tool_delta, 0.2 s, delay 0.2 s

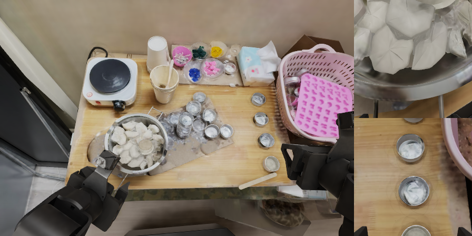R 281 377 98, 1 77 64, 100 0 -2, 57. L -101 452 42, 28 82 50, 87 1 -50, 51. Camera 511, 7 92 39, 100 -7 0

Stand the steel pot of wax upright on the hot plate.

R500500500500500500501 L501500500500500500449
